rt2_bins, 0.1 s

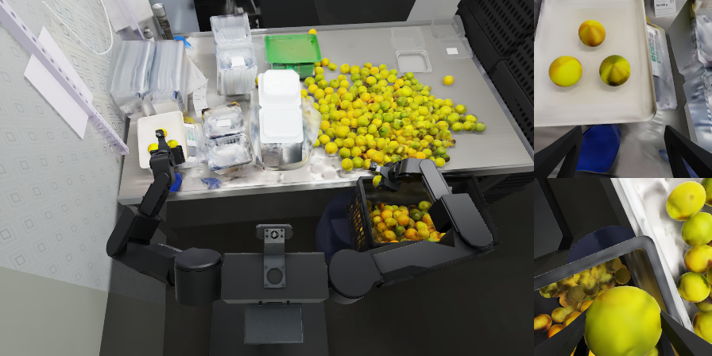R 401 -443 359, 18 22 -96, 93 -34 10, 50. L 502 397 412, 68 13 -72, 21 -98 2, 71. Camera -123 24 1403, 46 -1 -89, 0 -100 1

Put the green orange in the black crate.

0 115 120 114 134 131 127 138 128 128 128 128 128 128 73
